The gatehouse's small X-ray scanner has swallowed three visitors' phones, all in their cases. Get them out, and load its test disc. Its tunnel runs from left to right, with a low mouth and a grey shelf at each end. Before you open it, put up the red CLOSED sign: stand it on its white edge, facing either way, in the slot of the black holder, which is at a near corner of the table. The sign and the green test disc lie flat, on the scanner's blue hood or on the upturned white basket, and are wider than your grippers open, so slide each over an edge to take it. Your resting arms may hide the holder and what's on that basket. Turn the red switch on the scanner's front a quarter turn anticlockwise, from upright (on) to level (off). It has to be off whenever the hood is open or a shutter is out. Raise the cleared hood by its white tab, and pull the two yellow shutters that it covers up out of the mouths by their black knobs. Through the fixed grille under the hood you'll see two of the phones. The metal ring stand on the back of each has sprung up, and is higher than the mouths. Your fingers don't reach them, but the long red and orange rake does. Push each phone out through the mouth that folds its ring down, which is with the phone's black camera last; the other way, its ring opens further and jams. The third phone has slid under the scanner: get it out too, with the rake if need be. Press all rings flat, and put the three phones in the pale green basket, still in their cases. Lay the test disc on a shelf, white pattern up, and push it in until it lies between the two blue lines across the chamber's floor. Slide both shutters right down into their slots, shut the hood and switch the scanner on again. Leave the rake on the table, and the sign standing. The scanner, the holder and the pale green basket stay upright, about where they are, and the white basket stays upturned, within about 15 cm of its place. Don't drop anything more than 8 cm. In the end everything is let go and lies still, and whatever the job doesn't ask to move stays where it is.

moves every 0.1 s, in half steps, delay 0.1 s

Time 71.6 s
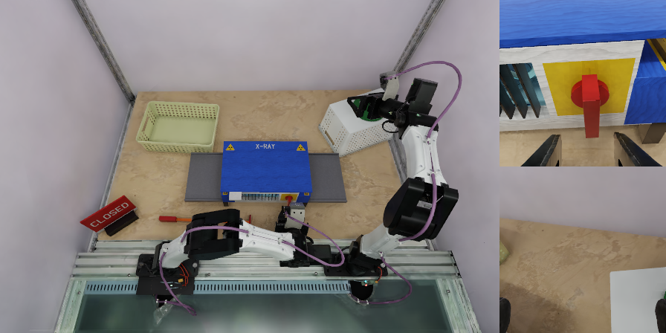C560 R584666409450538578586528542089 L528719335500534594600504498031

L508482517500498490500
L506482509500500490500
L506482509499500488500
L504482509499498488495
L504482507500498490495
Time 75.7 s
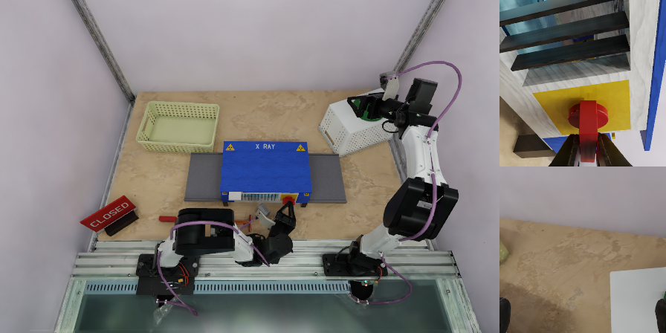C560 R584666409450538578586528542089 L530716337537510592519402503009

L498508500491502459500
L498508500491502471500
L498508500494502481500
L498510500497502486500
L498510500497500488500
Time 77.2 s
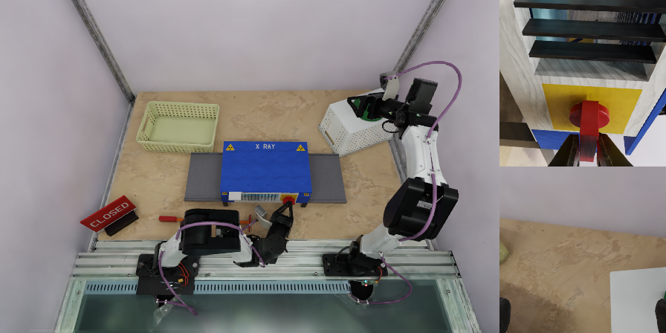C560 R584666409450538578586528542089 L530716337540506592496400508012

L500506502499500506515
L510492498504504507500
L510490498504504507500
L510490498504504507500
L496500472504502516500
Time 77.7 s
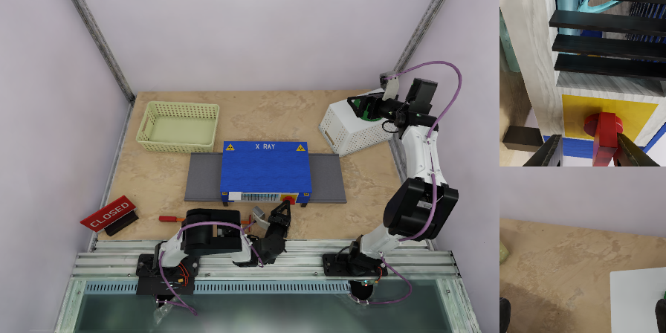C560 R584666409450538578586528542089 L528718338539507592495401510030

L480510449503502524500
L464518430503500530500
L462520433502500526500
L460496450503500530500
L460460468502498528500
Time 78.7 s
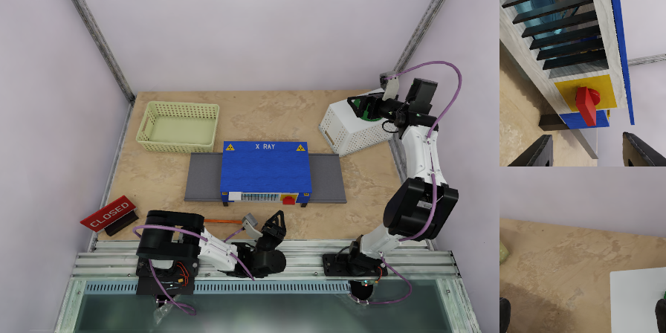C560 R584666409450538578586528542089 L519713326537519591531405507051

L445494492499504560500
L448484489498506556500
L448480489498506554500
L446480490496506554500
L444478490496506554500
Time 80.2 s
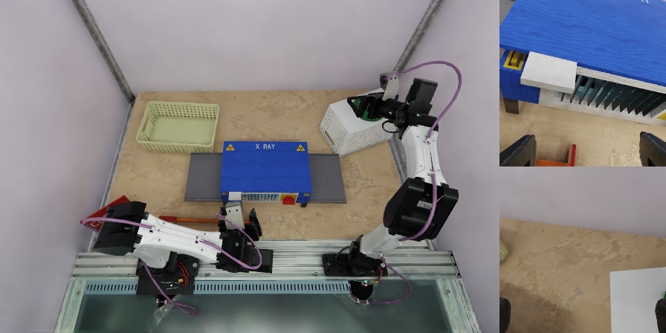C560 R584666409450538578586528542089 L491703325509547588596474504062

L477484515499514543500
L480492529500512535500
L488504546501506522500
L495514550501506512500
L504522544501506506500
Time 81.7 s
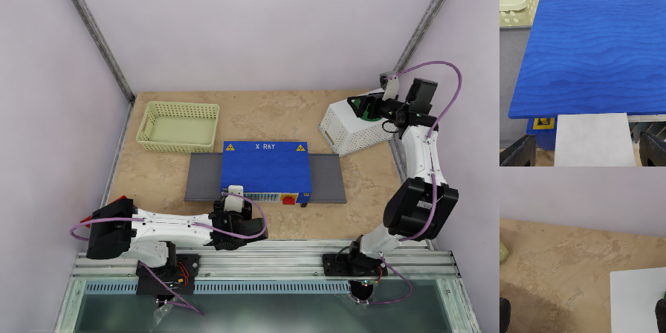C560 R584666409450538578586528542089 L483708339499551586600503499062

L507498503503500493500
L506498501503500493500
L504498501
L504498501
hold
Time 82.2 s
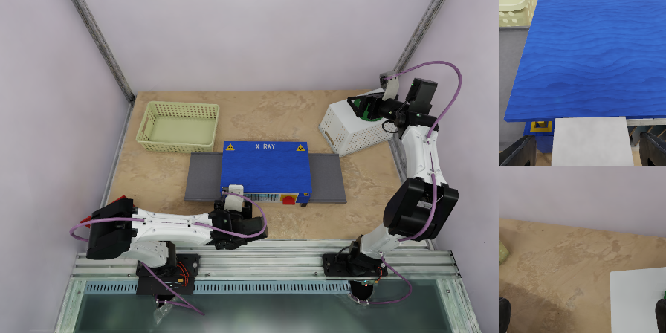C560 R584666409450538578586528542089 L484708340500550586600502499062

hold
hold
hold
hold
hold
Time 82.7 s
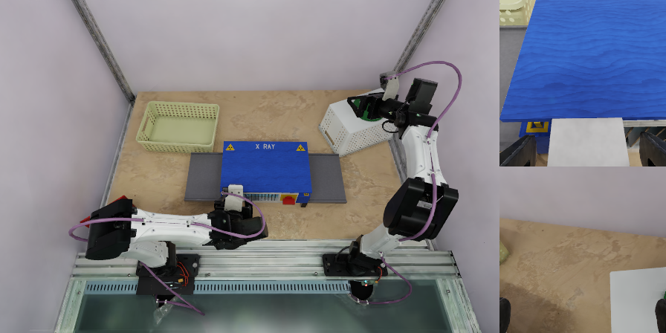C560 R584666409450538578586528542089 L484708340501550587600500499062

hold
L498500500500500502495
L498498500500500502495
L498498500500500502494
L498498500500500502494
L498498500500500502494
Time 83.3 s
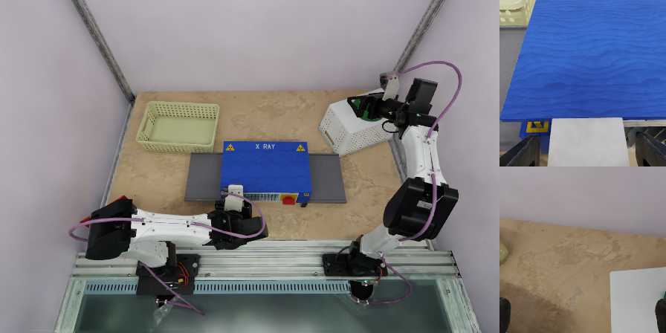C560 R584666409450538578586528542089 L484708340501550587600500499056

L498500500500500502494
L500498500500500502494
L500500500500500502494
L498500500500500502494
L498498500500500500494
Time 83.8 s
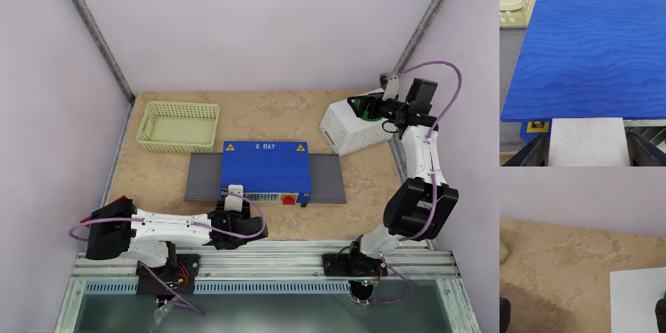C560 R584666409450538578586528542089 L484708340501550587600500499045

L500498500500500500494
L500498500500500500494
L500500500500500500494
L500500500500500500495
L500500500500500500495
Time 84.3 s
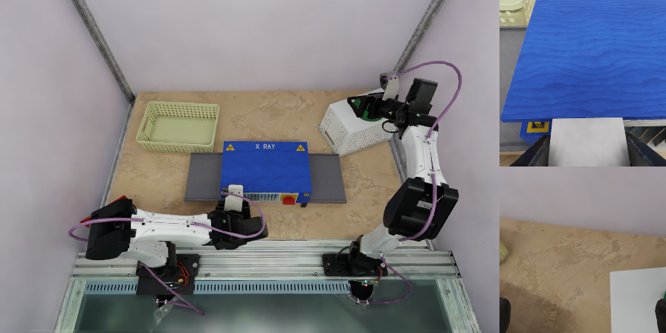C560 R584666409450538578586528542089 L484708340501550587600500499040

L492472500494502512507
L481444498488504521500
L490402508484506518500
L494372520485508516500
L498364537487510513500
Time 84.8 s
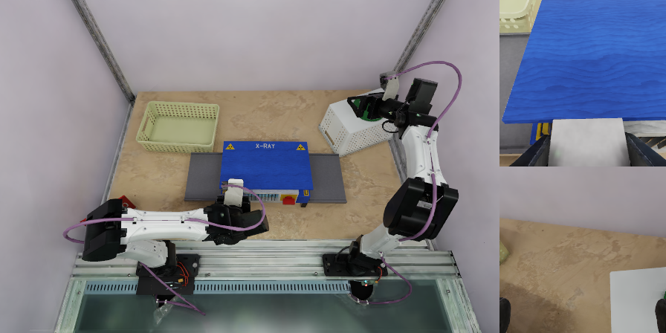C560 R584666409450538578586528542089 L484700340501555584600501498040

L501366551489510513500
L505374569490510510500
L508378582492510508500
L511394594494512510500
L513404602497512507500
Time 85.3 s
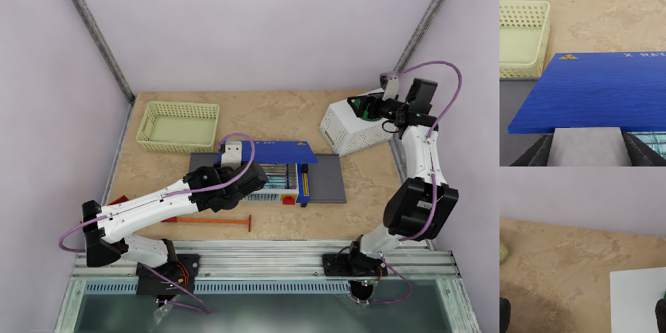C560 R584666409450538578586528542089 L484673353501560580600500499040

L514424599499510506500
L515442593501510506500
L514452589501510504500
L514468564503508503500
L514472573504506501500
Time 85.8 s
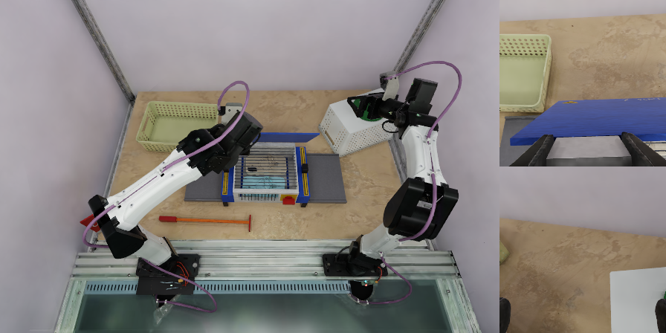C560 R584666409450538578586528542089 L484659370502561579600501497040

L514474579504504501500
L514468599506502499500
L515476583508502498500
L511482584508500498500
L510488588508498498500
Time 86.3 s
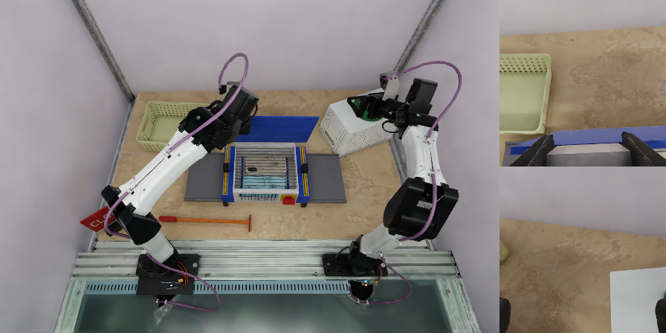C560 R584666409450538578586528542089 L485655382502562579600502496040

L509486603507496496500
L509490586508496498500
L508496574508498498500
L508500562508500498500
L506500564508500498500
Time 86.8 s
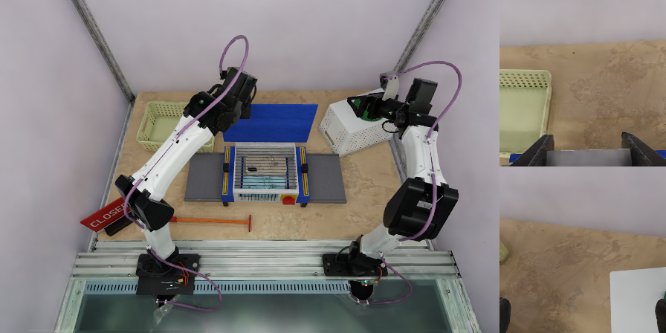C560 R584666409450538578586528542089 L485654394501561579600501498040

L508502562508500498500
L506502556506498499500
L507502550506498499500
L506504546506498499500
L505504542
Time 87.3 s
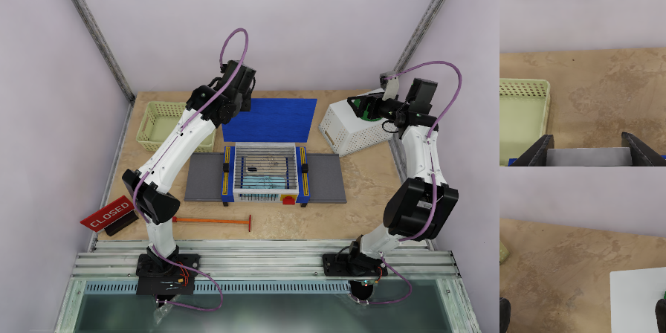C560 R584666409450538578586528542089 L485654400501560580600500498040

L505504542
L506504544
L505504542
L506504534
L504504528
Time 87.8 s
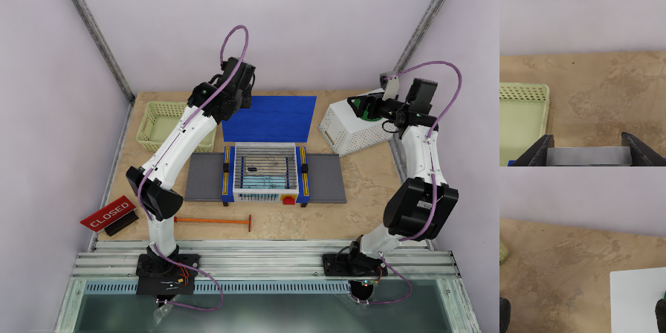C560 R584666409450538578586528542089 L485654403501560580600500499040

L506502525
L506502525
L506502525
L505502523
L504500518
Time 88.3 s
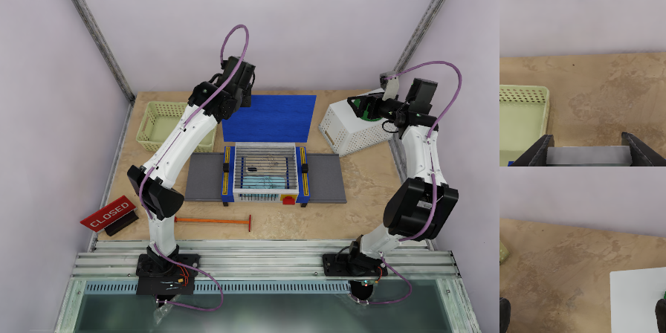C560 R584666409450538578586528542089 L485655405501560580600500499040

L504500509
L505498503
L504498499
L504498499
L503498497
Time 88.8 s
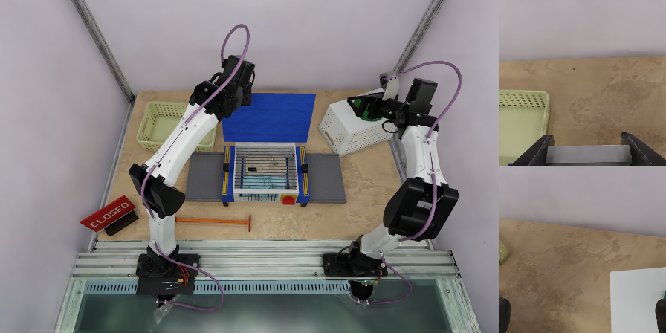C560 R584666409450538578586528542089 L485655407501559581600500499040

L503498497
L503498497
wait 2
R491522479491506496460 L500498500500500500523
R483544461482514492460 L500498500500500500523
R479560445475520487460 L502498500500500500516
R464556432470522484484 L503496497
R459548429467524483490 L503494495
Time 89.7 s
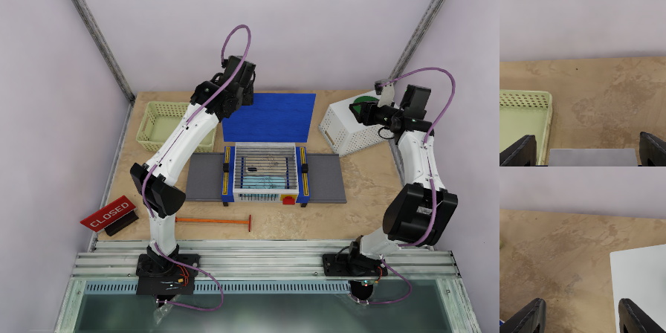C560 R582672404455546577589528536040 L484656408499559581600502500062

R465544434469526482500 L503494495
R468552431465528483500 L503494495
R470560429461530482500 L503494495
R475558434463528482500 L503494495
R474556432463528482500 L501484469497500497500
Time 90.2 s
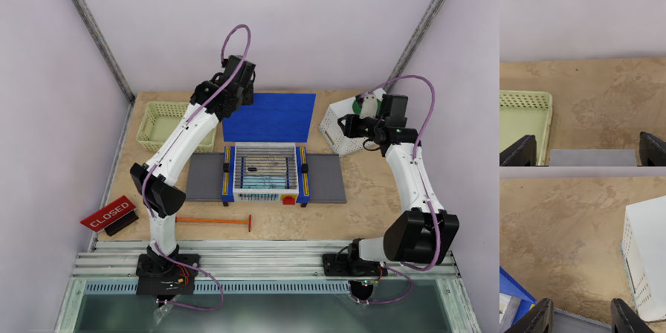C560 R572678392468562572595522523034 L484655408499558581600502500062

R479554433463528482500 L499474441495500497500
R476556430463528482500 L496464417491498498500
R487546441470526484500 L488460421493498497500
R480542439472522484500 L479470425493496495500
R473540436474518483500 L476496428488496494500
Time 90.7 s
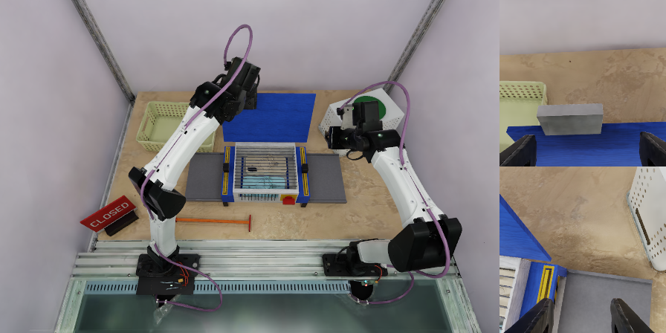C560 R563685382480576562598517511034 L487652400502561580600500498062

R467538436476514483500 L478516431485496497500
R469538435476518483500 L479550435477498499495
R478538437476522483500 L476574440473498500495
R482538440476524483500 L473588445469498501494
R474544446475520481500 L473588443471500498494
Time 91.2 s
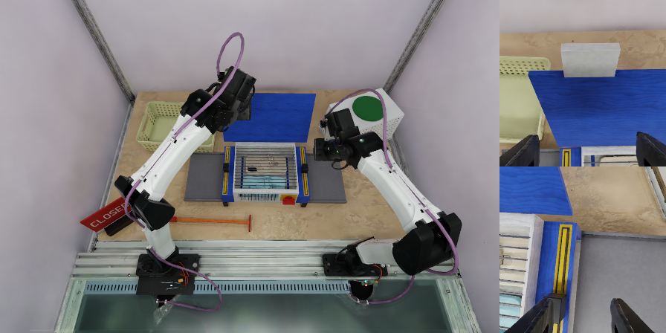C560 R553690372488585552599510506034 L483656389501567574600499499057

R465552453477516481500 L475580442474500496494
R454552459479512480500 L472580441474502496494
R473532473488512484500 L476574446476500495494
R495514489495512489500 L474576450478500495494
R512496499500514492500 L473582451477498497494
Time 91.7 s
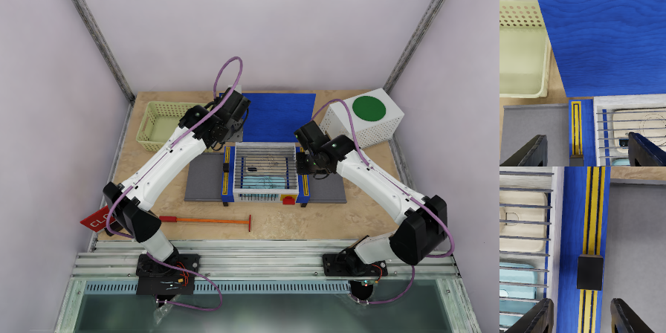C560 R543699363496592540600503504034 L479672378501579562600501497047

R515492503503510493500 L478560464483498498494
R513492501503508493500 L478556466483496496494
R513494501503506493500 L478558466482494494494
R510494500501504494500 L470570460480494494494
R506496501 L476556464483494496500
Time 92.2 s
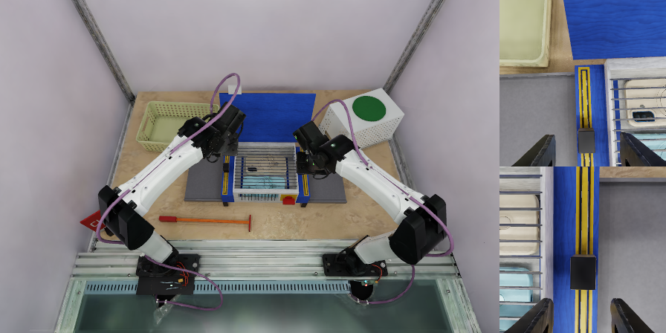C560 R544699363499591541600501499034 L475684372501585552600501497037

L491546471487496497500
L503540477489498496500
R498506498 L504544474489498498500
R498504498 L504544474490498500500
L507538476490498500500
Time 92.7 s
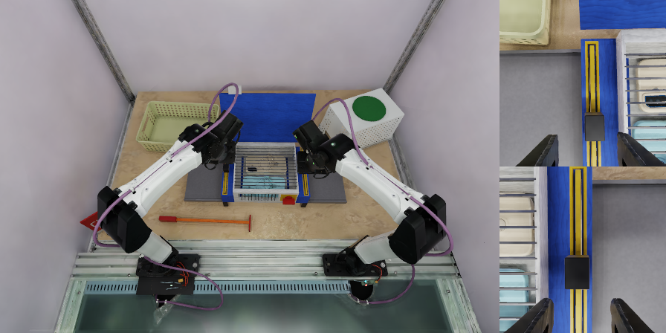C560 R545698363501591541600499498034 L473691368500589546600500499035

L505534478492498500500
L503534479492498500500
L501538479490498502500
L501536479490500502500
L502534481490500502500
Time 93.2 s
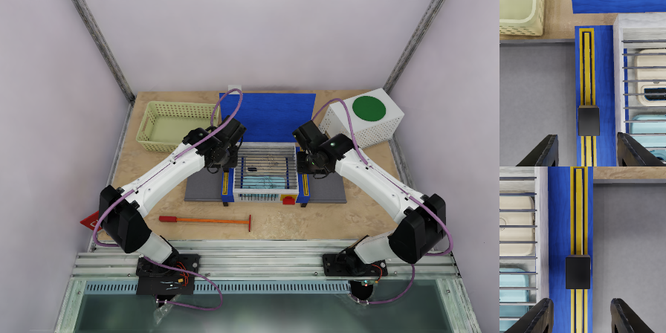C560 R545698363501591540600499499034 L475694367500589545600500499035

L500532482490500502500
L498528484490498502500
L496526484492498502500
L496526484490498502500
L496526484490498502500
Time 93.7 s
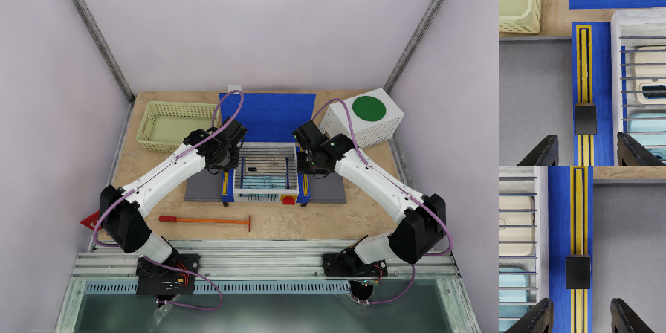C560 R545698363501591540600499499034 L475695366501590544600500499035

L497522486492500502500
L498518490495500503500
L496512493
L500504498
hold
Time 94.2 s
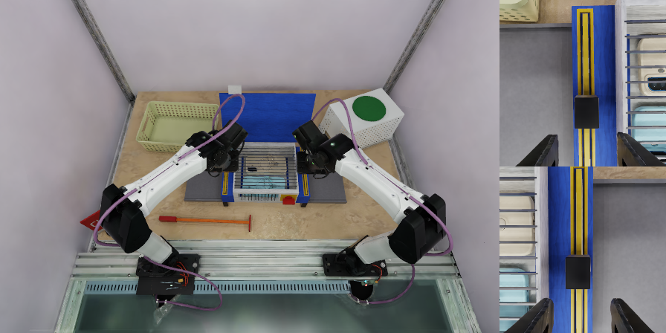C560 R545698363501591540600499499034 L475698364500591541600500499035

hold
R495520515502498502500 L497520513500500500500
R493538532505496503500 L497540525502500498500
R493548532505496503500 L500548527
R495554524 L501540524505502497500
R500546516 L507526523507502496500
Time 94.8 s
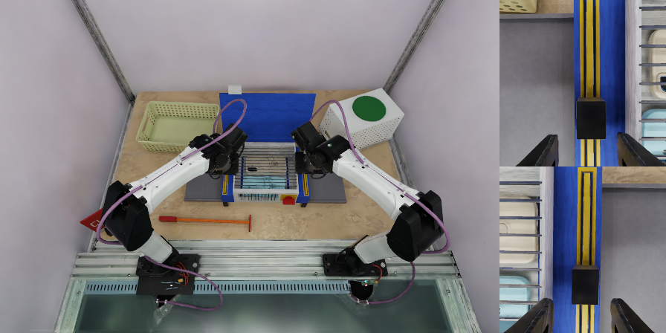C560 R544702365500591541600500500034 L475705365499592539600501500035

R499540515 L509522521509504496500
R502544510500500500500 L506524517505502497500
R503548505 L503530512
R505542503 L503522512502502500500
R505532503 L503512512
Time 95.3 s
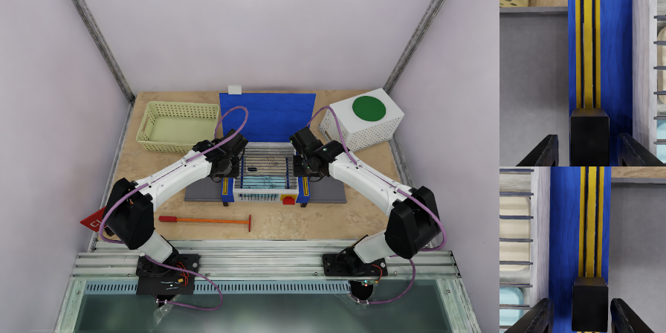C560 R543709366500591541600500501034 L475711366499592540600501500035

R503520503 L503502514
R501518504 L503498512
R501516504498500500492 L503498512503502497492
R501516504498500500492 L503500512503502497492
R501516504498500500484 L503500512504502499484
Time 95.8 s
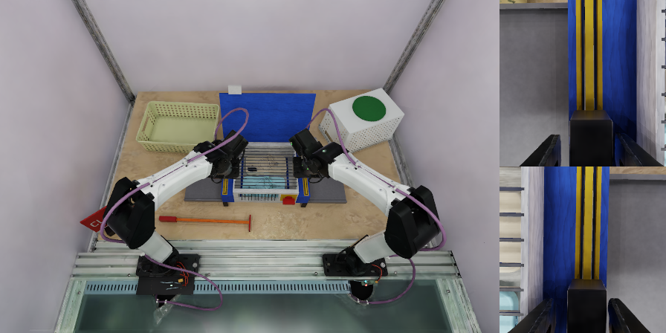C560 R543710366500591541600500501029 L475712366499592540600501500030

R504512501498500500484 L502500508502502500484
R502508502500500500486 L499498506502502500486
R500506500500498500487 L499498504500502500488
R500506500500498500492 L499500504500502500492
R500506500500498500492 L500498502500500500492
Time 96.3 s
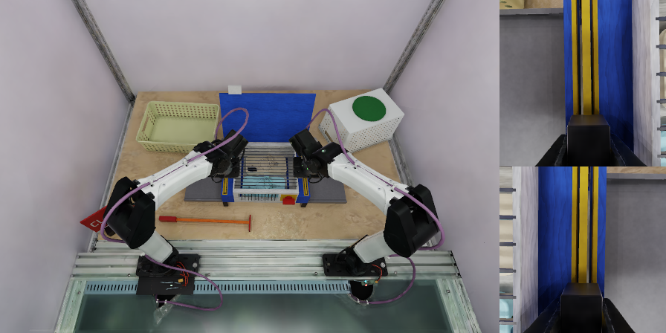C560 R544711367501591541600499500020 L475712367500591540600500499020

R509492486493498495492 L490484490495500505492
R517478474486498493490 L481470478490500508490
R517442474486498493490 L481432478490500508490
R517404474488500492490 L481400478490500508490
R506370490497500497490 L490374490499500504490
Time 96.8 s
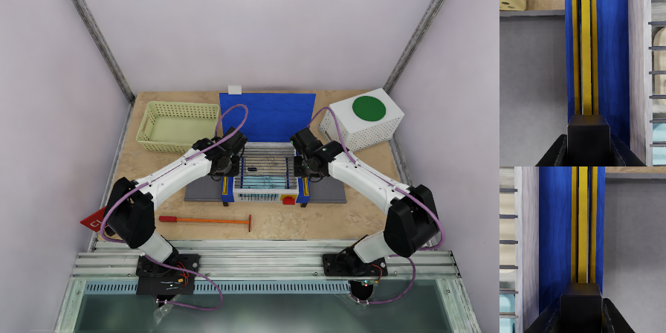C560 R544708366501592540600499500020 L475708366500592539600501498020

R498356498504498501490 L500364502504500499490
R500396500 L500404500
R505440493 L494448493
R494486483494500493490 L504492481495496507490
R478496484494502493490 L519502483495496507490
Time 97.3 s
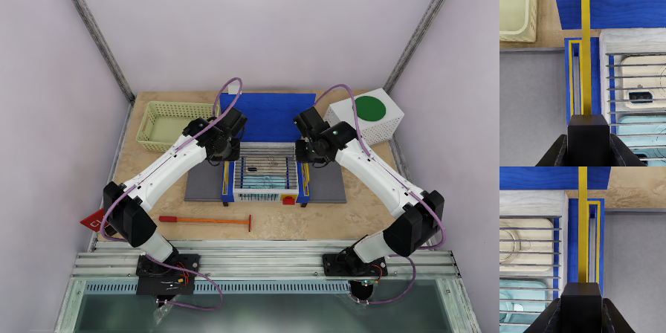C560 R543690368498590543600502500020 L477689369503591542600498498020

R467492491 L530498489499494504490
R464482496 L533490493
R475474499504506501490 L525482494504494499490
R484470500506506501490 L517480494504494499490
R480472500506504501490 L513480495504494501490
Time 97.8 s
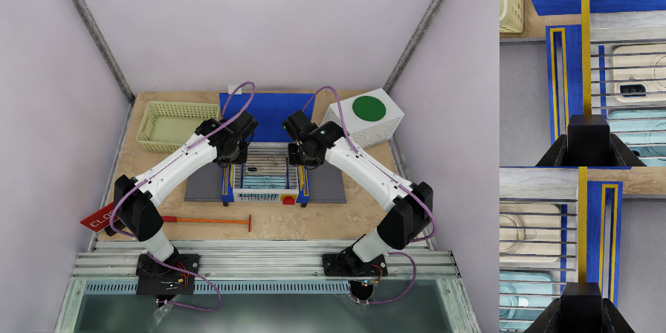C560 R538694367500592538600500501020 L482693368502592539600500497020

R475472499506502501490 L515482495504494501490
R471474500506500501490 L515482495504494501490
R467474499507498503490 L515482495504494501490
R469472501505498505490 L509482494504494501490
R471470500506498507490 L503482495504494501490
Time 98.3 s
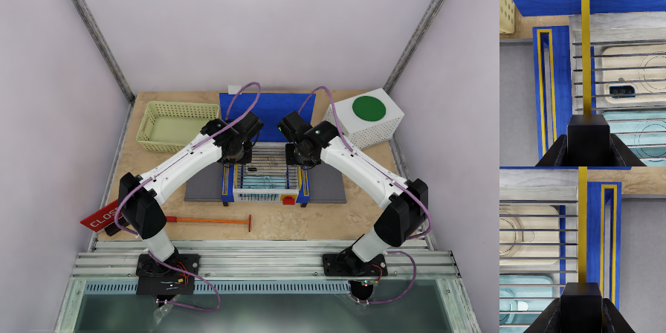C560 R537694367504592539600496499020 L486693368502592539600500497020

R473470500506498509490 L499482494502494502490
R473470500506498509490 L499482494502496502490
R473470500506498509490 L499480494502496502490
R473470500506498509490 L498482492504496501490
R473472500507498511490 L499484494504496501490
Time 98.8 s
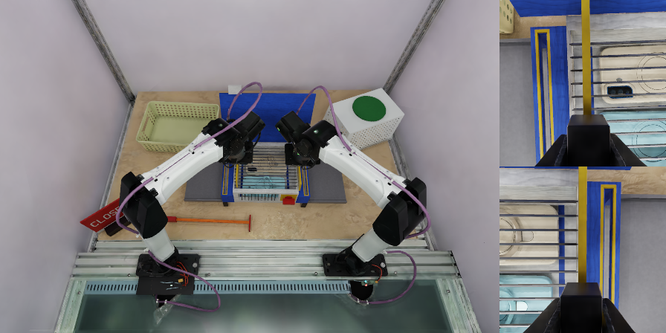C560 R537694367506592538600494499020 L486692368502592539600500497020

R476474501507498511490 L497488495
R476480503505498511490 L496490499
R478486503505498511490 L496490501
R497496503 L498492500
R527510502498506492490 L498494500
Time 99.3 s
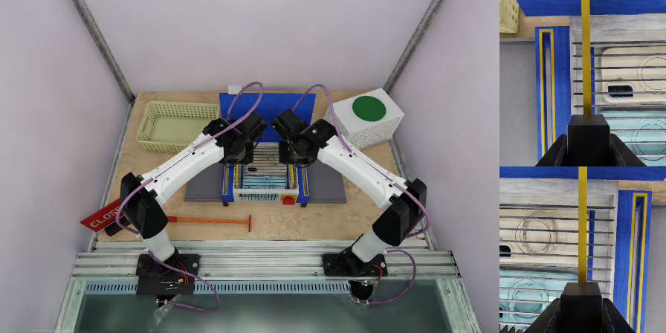C560 R529690367496591541600504503020 L486691367500591540600501499020

R535512500497506488490 L500494500
R532512497497506488490 L500494500
R532512497497504488490 L500496500
R530510495497504488490 L500496500
R523508495498502490490 L500496500
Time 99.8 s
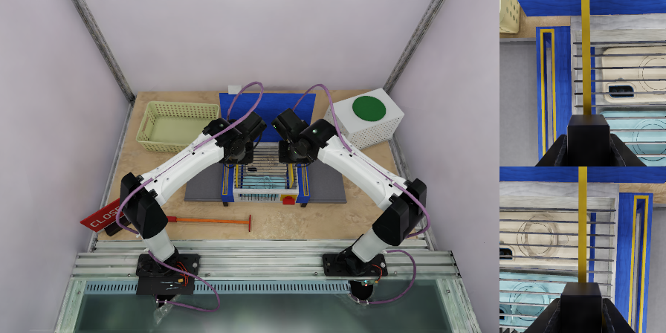C560 R530690367497591541600503502020 L486691367500591540600501499020

R513502495
R507500496
R503498497
hold
hold
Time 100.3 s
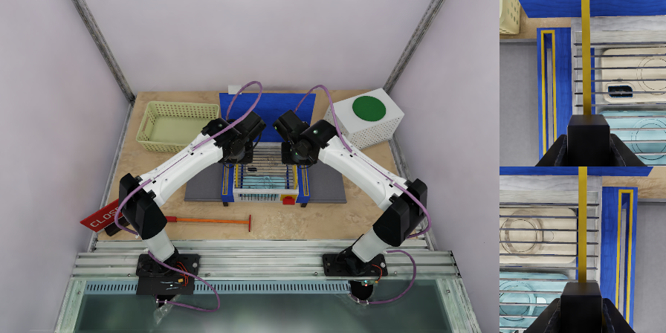C560 R533691367500591541600499500020 L486690367500591541600500499020

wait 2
R498506500 L500508500
R498512500 L500514502
R496518501 L500520502
R495516503 L500526500
R493510506 L500522498
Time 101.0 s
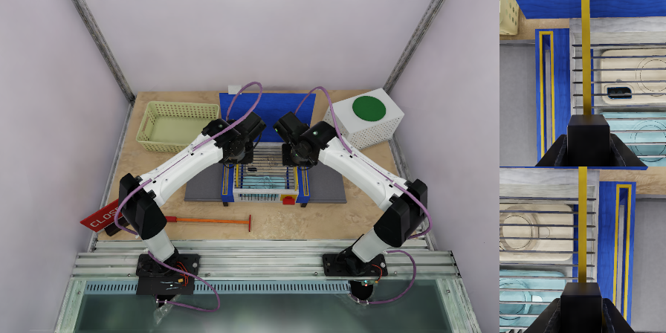C560 R533692366501592540600499501020 L486691367500591541600500499020

R491512506 L500514498
R492512508 L500508500
R492512508 L500508498
R492512508 L498508498
R492512508 L498508498
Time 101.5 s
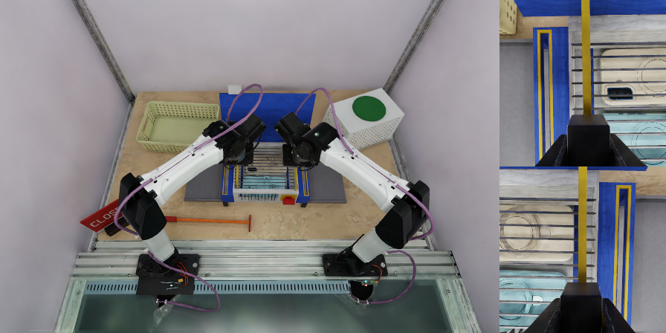C560 R534692366500591541600499501020 L486693367501591542600500499020

R492512508 L497508497
R492512508 L500506498
R492512508 L500504498
R493510506 L500504498
R493510506 L500504498
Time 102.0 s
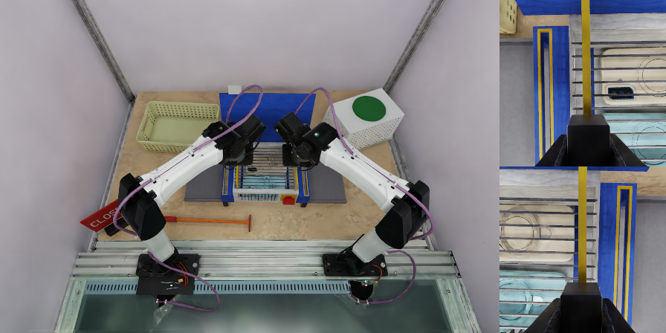C560 R533692366500591541600499501020 L486693367501591542600500499020

R493510506 L500504498
R493510506 L500504500
R493510506 L500504500
R493510506 L500504498
R493510506 L500504498
R493510506 L500504500
R495510505 L500504500
R493510506 L500504500
R493510506498502502521 L500504498498500500521
R495510505498502502521 L500504500498500500521
R495508503498502500517 L500504500498500500518
hold
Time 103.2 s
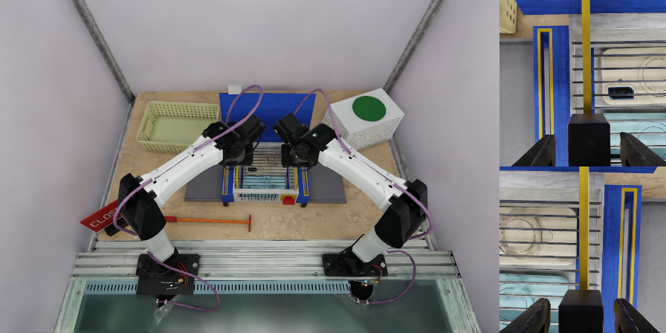C560 R533694367500591541600499501039 L486693367501591542600500499039

R501492496
R501490496
R501490496
R508474488496500499500 L492486492495500505500
R516458480493500495500 L484470483492500508500
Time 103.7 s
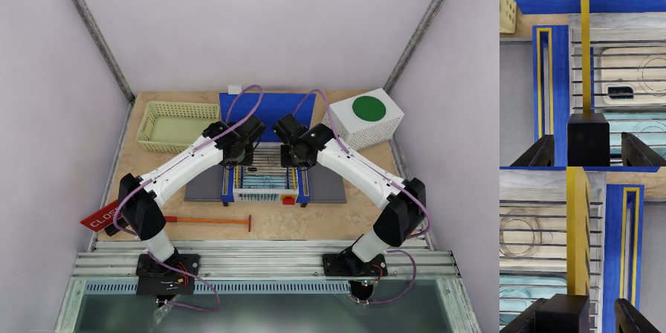C560 R532695367500591541600499501039 L486693367501591541600500499040

R508418490498500498500 L492424492497500505500
R500392498500500502500 L503384503503500497500
R500418498 L503404505505500497500
R506462492 L495448497
R513506483490500492500 L485494487494500508500
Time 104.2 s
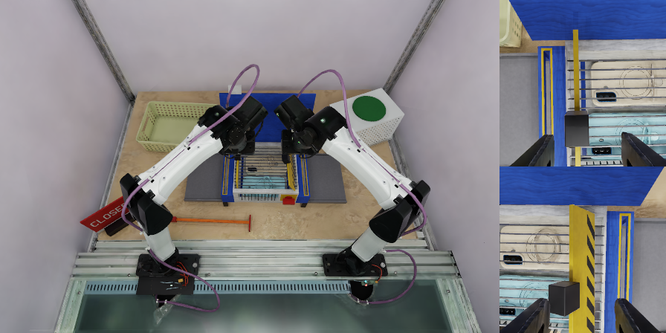C560 R531677369497589545600503501039 L488679369503590543600498499040

R511514485490500492500 L488502490495500505500
R506508492493500495500 L493496495
R503504493 L498492498
R501502496 L498492498
L500492500
